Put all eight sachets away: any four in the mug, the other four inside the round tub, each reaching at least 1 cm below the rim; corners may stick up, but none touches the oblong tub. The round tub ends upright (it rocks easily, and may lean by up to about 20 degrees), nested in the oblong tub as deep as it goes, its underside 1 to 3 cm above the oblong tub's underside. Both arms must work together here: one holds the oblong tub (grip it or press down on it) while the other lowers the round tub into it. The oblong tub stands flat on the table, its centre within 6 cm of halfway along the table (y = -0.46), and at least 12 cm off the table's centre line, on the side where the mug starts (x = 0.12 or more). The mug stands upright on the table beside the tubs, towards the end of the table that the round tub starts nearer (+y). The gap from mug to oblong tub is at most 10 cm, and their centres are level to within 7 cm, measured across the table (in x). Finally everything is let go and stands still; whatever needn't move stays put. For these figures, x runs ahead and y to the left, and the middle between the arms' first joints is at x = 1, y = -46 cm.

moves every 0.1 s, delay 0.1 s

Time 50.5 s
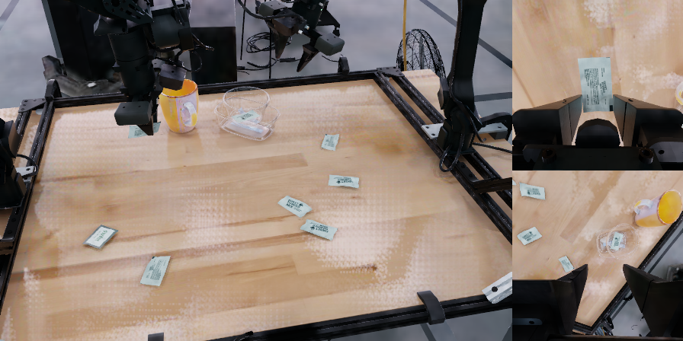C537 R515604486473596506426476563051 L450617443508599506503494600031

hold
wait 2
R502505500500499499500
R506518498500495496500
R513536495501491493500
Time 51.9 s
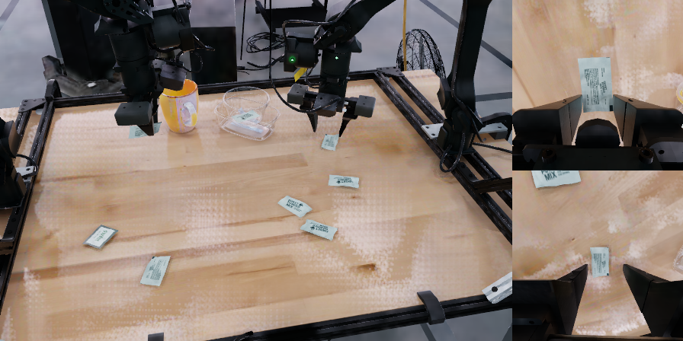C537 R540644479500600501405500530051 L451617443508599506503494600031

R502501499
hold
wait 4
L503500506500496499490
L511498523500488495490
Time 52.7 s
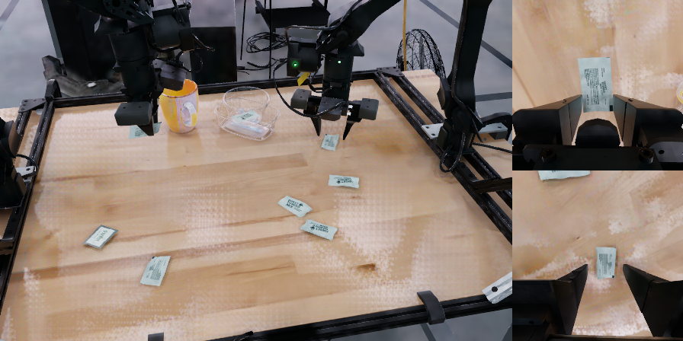C537 R540644479500600500405500530051 L451618444508599506502494600031

L520497548501478490490
L523495570501470486490
L519493585502466485490
L509492592503465485490
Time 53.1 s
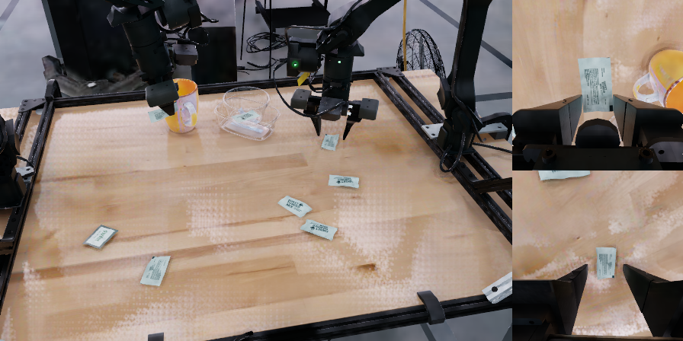C537 R540644479501600500405500530051 L458616469521597514464494593031

L499492590504468485490
L493494575503474488490
L494495547502484492490
L497498519501493497490
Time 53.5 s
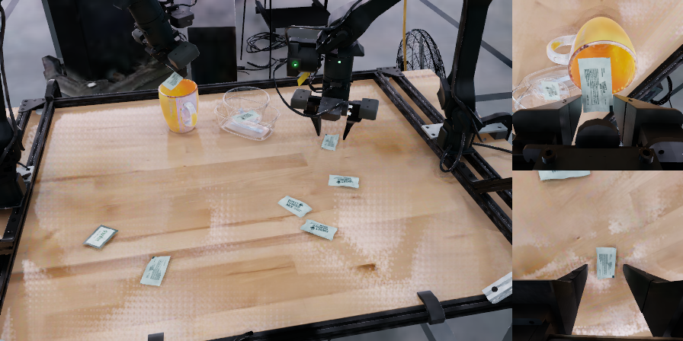C537 R540644479501600500405500530051 L457615497528592527434498575031

L500499504
hold
hold
hold
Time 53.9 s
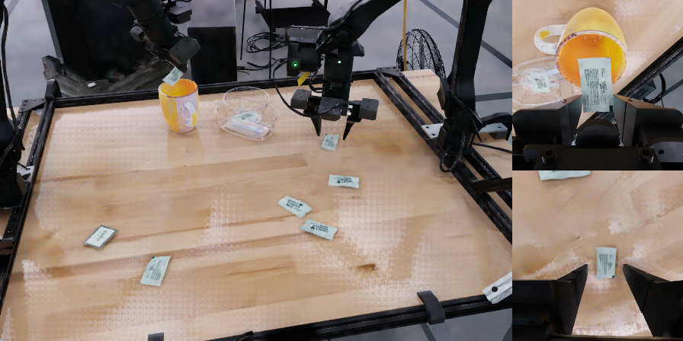C537 R540644479501600500405500530051 L457614499529592528431499573031

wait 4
R499504500 L500507500
R500508500 L500512500
R499509500 L500515500
R500508500 L500515500
R500506500 L500515500
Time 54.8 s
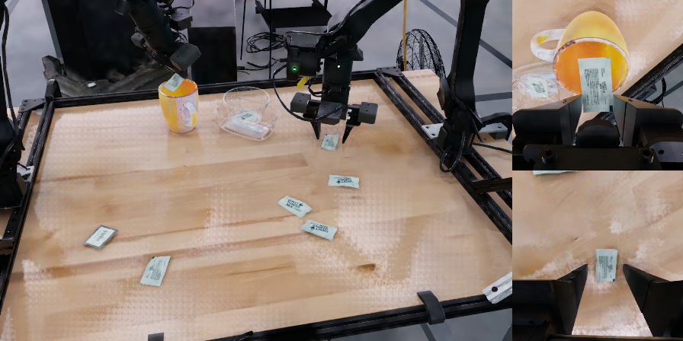C537 R540647479501600500405500530051 L457618499529592528431499573031

R500504500 L501515500
R500502500 L500515500
L500515501
R500500500500500500466 L500515501
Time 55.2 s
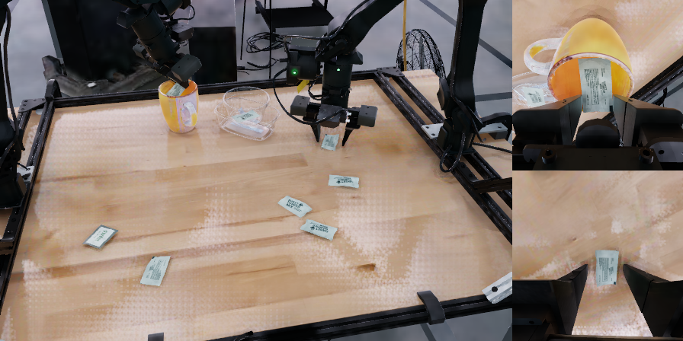C537 R540649479500600500405500530051 L457625499528592528431499573031

R500501500500499500466 L501515500
R500500499500499500477 L500510499500500500514
R499499500500500501488 L500503500500500500512
R499493500500500501488 L500496500500500500509
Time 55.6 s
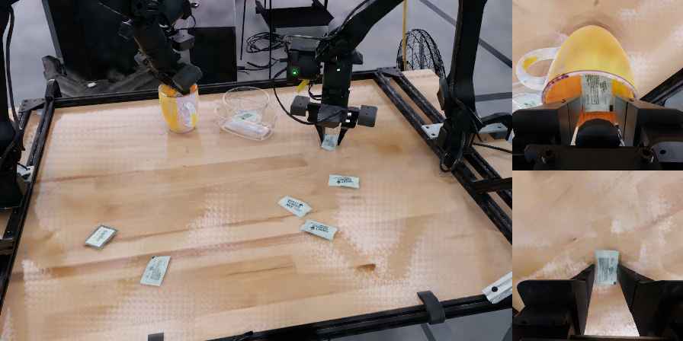C537 R540649479500600500405500530030 L457629499529592528431499573041

R501486500500500500488 L499493500
R500468500500504501490 L499482500
R500455501500507502490 L500472500
R500452500500512503490 L500462499500504499511
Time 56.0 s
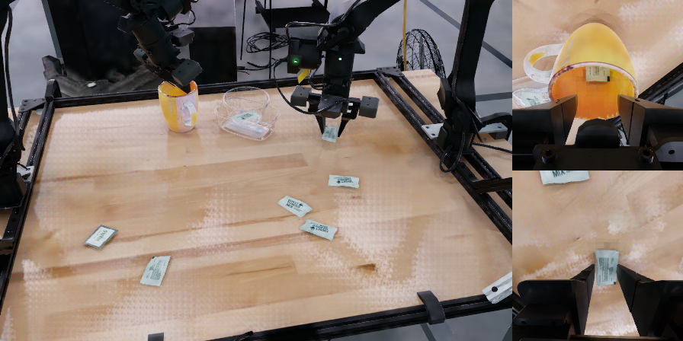C537 R540640478499600500405499532030 L457625499528592528431499573042

R500454500501516504490 L499457499500507499511
R500473500500511503490 L499472500500505500506
R500490501500504501490 L500491499
hold
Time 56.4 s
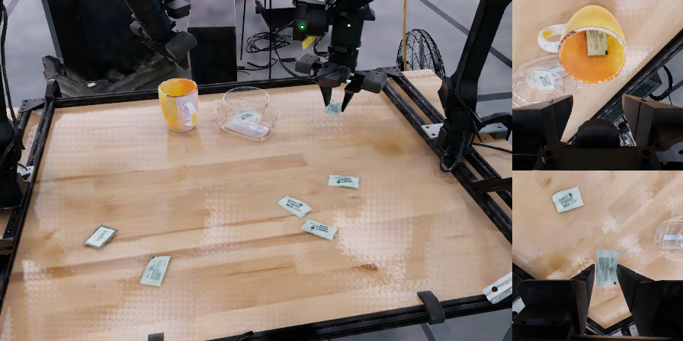C537 R540626478496600501412496547030 L457612499531592526436500577052

hold
hold
hold
L511503496500505499500
L539509484500517498500
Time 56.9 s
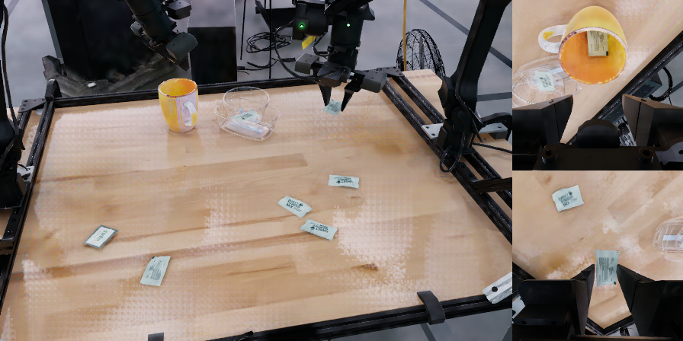C537 R540626478496600501412496546030 L457612499531592526436500577052

L574520463500533496500
L601530436500547494500
L610539408501556492500
L604544385501559490500
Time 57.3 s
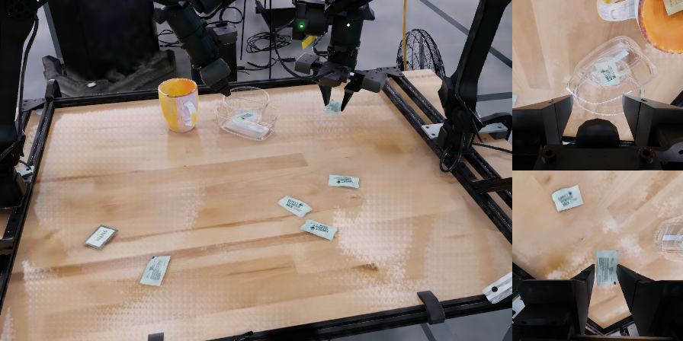C537 R540626479496600501412496546030 L493624475546589501490503599052

L586547373500557488500
L562544376499551488500
L538535396499540490500
L519521434500525493500
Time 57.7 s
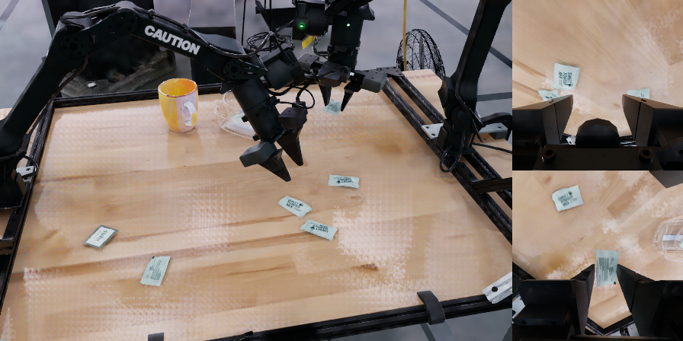C537 R540626479496600501412496546030 L520642427547581465559501581052

L507508474500510497500
L502501497
L501499502
hold
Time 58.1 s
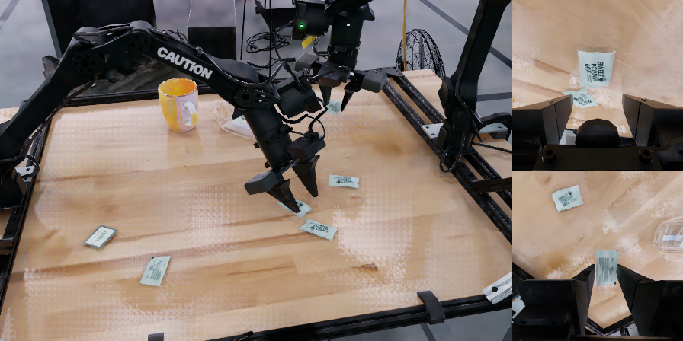C537 R540626479496600501412496546030 L522645421546579461565500576052

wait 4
R496499500500502500490
R486496503500506501490
R474493506500511503490
R462491510499517504490
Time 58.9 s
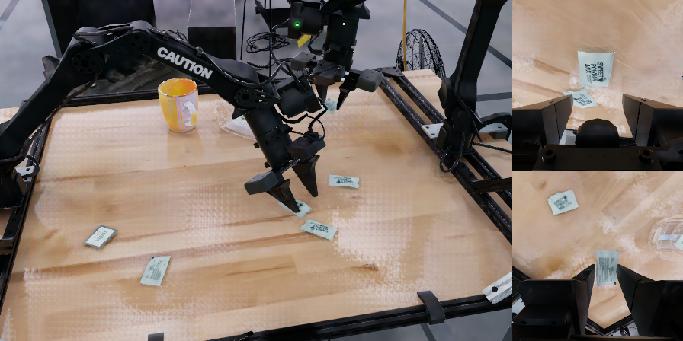C537 R536625479495600501414495551030 L522645421546579461565500576052

R453490512499520505490
R448491515498523506490
R446493516498525506490
R446496517498525506490
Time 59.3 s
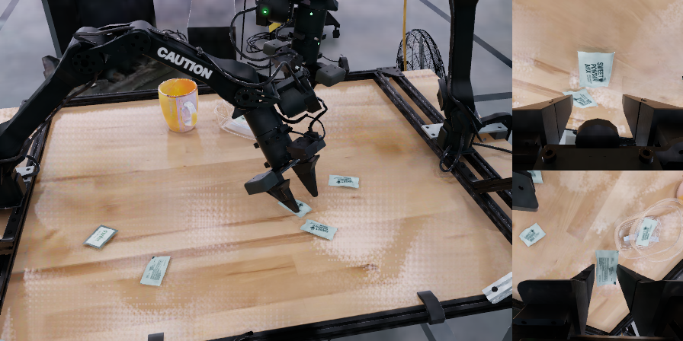C537 R515622485487599503436490576030 L522645421546579461565500576052

R448499517497524506490
R454501516497522506490
R462502514497519505490
R472502510498514504490
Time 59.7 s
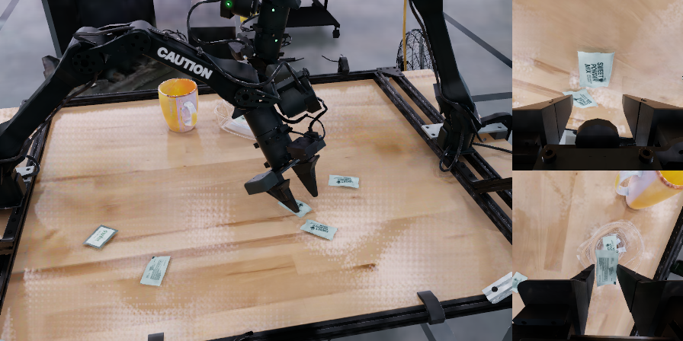C537 R496622491481598504464489593030 L522645421546580461565500576052

R483502506499508502490
R493501502499503501490
hold
hold
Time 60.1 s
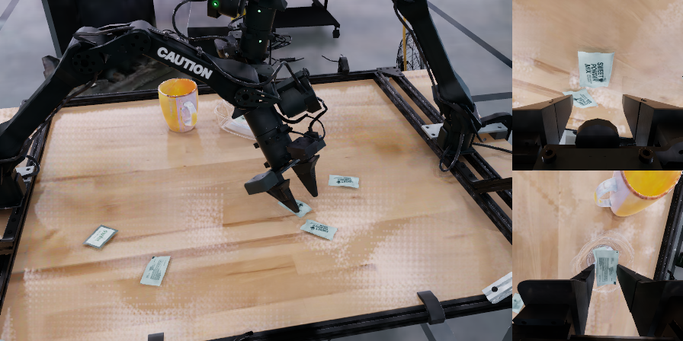C537 R492623493479598505470489595030 L522645421546580461565500576052

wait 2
R500505500 L500506500
R500511501 L501511499
R500514500 L500513499
R500514500 L500512500
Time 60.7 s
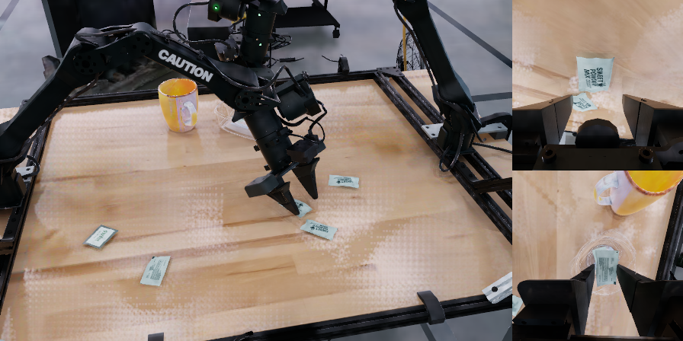C537 R492626493479598505470489595030 L522648420546579461565500576052

R500513500 L500509500
R499514500 L500507500
R499514500 L500504500
R500514500 L499503500
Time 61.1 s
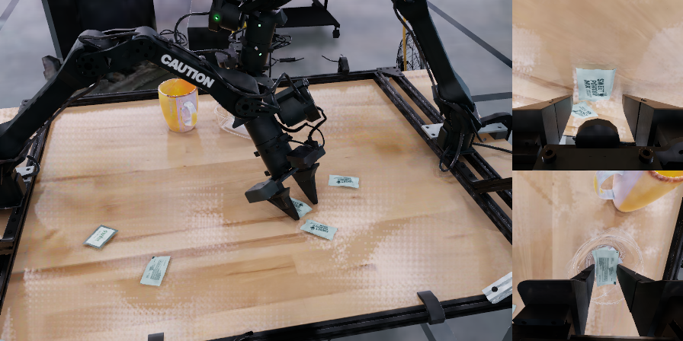C537 R492631493479598505470489595030 L522649420547579460566499575052

R500508500500500499514 L499503500500500501466
R501503500500500499512 L499504500500500501466
R500497499500500500510 L499503500500500501477
R500494500 L499503501500500501487
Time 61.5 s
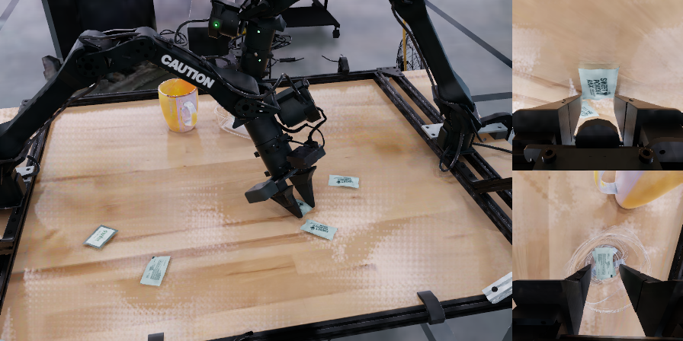C537 R492633493480598504470490595040 L522649420546579460566500575032

R500481500 L499493502500500501487
R500470500 L499483501500500500487
R509466494499504501511 L490474504504501500490
R517466488498508502511 L481467509507503499490
